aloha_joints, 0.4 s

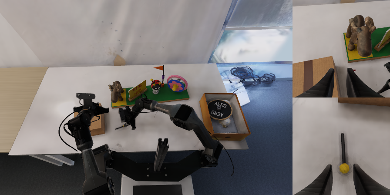R joints 57 131 -100 39 47 -75, 207 193 53, -19 53 -83, 95 33 -1, 27. L joints 21 38 -46 -19 56 29, 210 320 283, 76 5 -65, -1 -100 -8, 17. Camera -196 46 966, 55 1 -84, 0 -100 -1
[0.370, 0.669, -0.805, -0.336, 0.973, 0.514, 0.17, 0.997, 2.290, -1.737, 0.683, 0.827, -1.315, 0.27]

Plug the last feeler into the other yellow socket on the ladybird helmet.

[0.619, 0.617, -0.795, -0.464, 1.061, 0.564, 0.19, 1.008, 2.305, -1.760, 0.701, 0.811, -1.331, 0.28]
